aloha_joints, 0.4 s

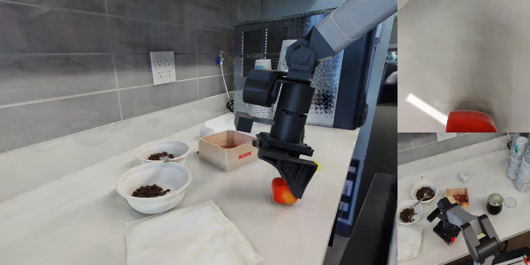R joints 13 92 53 -43 -11 -24, 242 70 32, 10 21 -97, 61 -78 -11, 56. Camera 103 481 280, 66 -68 -31, -72 -69 -4
[0.225, 1.601, 0.918, -0.742, -0.187, -0.410, 0.76]

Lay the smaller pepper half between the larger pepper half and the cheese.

[0.236, 1.582, 0.928, -0.743, -0.173, -0.397, 0.70]
